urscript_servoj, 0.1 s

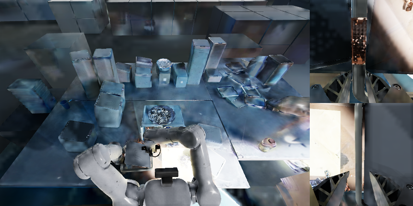R joints 44 -97 -43 -97 37 -18 48, 318 73 237, 0 0 -100, 1 100 0, 32. L joints 107 69 -69 -132 -151 28 -1, 244 306 213, 0 -1 -100, 1 -100 1, 21. Camera -112 60 1269, 69 -3 -72, -5 -100 -1
servoj([0.7650, -1.6911, -0.7461, -1.6995, 0.6512, -0.3191, 0.8434]) # right
rq_move(156) # right
servoj([1.8673, 1.2003, -1.2082, -2.3005, -2.6375, 0.4800, -0.0135]) # left
rq_move(191) # left

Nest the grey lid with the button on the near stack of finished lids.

servoj([0.7991, -1.6583, -0.7385, -1.7164, 0.6615, -0.3413, 0.8659]) # right
rq_move(113) # right
rq_move(255) # left
